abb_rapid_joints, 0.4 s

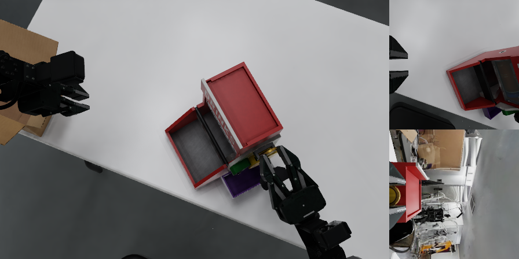R joints -23 -28 66 -68 -37 -49 9, 433 4 224, 58 79 20, 80 -60 1, 29. L joints 10 94 -16 -110 48 21 -34, 373 384 227, 25 -43 -87, -86 -51 0, 19. Camera 217 66 1075, 23 11 -97, 42 -91 0
T_ROB_R: MoveAbsJ [-22.7,-28.0,66.2,-68.4,-37.0,-48.7,9.5], vmax, fine, tool0;
T_ROB_R: g_MoveTo 29.4;
T_ROB_L: MoveAbsJ [9.7,94.1,-15.7,-110.2,48.3,20.7,-33.7], vmax, fine, tool0;
T_ROB_L: g_MoveTo 18.8;

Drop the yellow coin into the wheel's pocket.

T_ROB_R: MoveAbsJ [-23.1,-25.3,65.9,-64.4,-37.2,-49.4,10.8], vmax, fine, tool0;
T_ROB_R: g_MoveTo 18.4;
T_ROB_L: g_MoveTo 19.5;
